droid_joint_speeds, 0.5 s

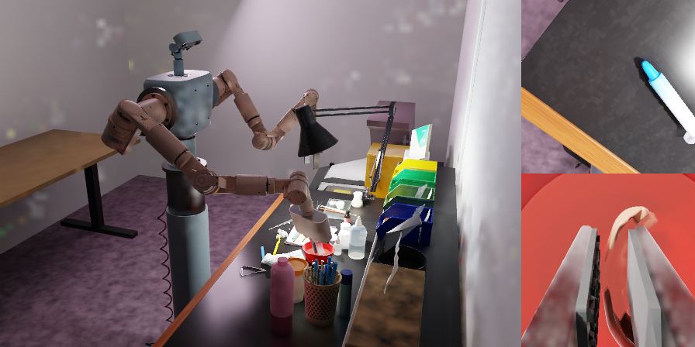R joints -35 84 62 -41 42 78 -51, 618 -177 30, 17 32 -93, 89 -46 0, 10. L joints -129 -106 85 -104 26 138 -29, 435 422 144, 3 2 -100, 67 -74 1, 82. Camera 941 -1678 880, -32 88 -34, 94 34 0

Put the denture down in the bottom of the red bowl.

[-0.01, 0.00, -0.01, -0.02, -0.01, 0.00, 0.03, 0.68, 0.00, 0.00, 0.00, 0.00, 0.00, 0.00, 0.00, 0.00]
